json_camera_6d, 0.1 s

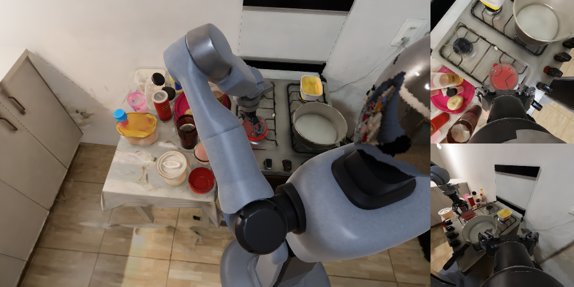R 616 -173 965, -54 -20 81, 74 -58 35, 102. L 149 -64 1098, 15 45 88, 49 74 -46, 101. Camera 1113, 0 -52 -85
{"right": {"position": [0.616, -0.173, 0.965], "rotation": [-0.400, -0.790, -0.464, 0.738, -0.578, 0.348], "gripper": 0.102}, "left": {"position": [0.149, -0.064, 1.098], "rotation": [0.861, -0.496, 0.110, 0.487, 0.744, -0.458], "gripper": 0.101}}

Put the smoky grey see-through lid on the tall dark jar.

{"right": {"position": [0.616, -0.173, 0.965], "rotation": [-0.400, -0.790, -0.464, 0.738, -0.578, 0.348], "gripper": 0.102}, "left": {"position": [0.152, -0.065, 1.101], "rotation": [0.861, -0.498, 0.106, 0.487, 0.744, -0.457], "gripper": 0.102}}
